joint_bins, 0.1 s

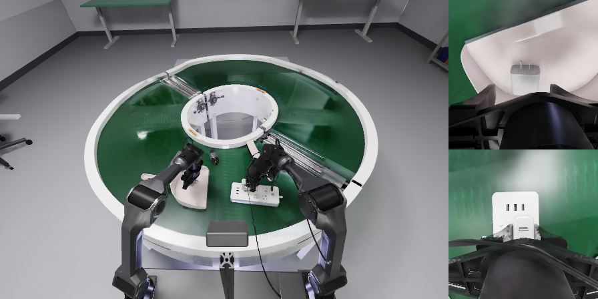R joints 21 114 -86 23 61 109, 373 -91 80, 5 37 -93, 99 -17 -2, 28. L joints -23 121 -99 15 67 -100, 429 161 71, 19 30 -94, -93 35 -8, 72. Camera -126 -11 837, 68 2 -73, -1 -100 -3

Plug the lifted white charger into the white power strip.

128 128 131 129 126 125 0 128 128 128 128 128 128 220
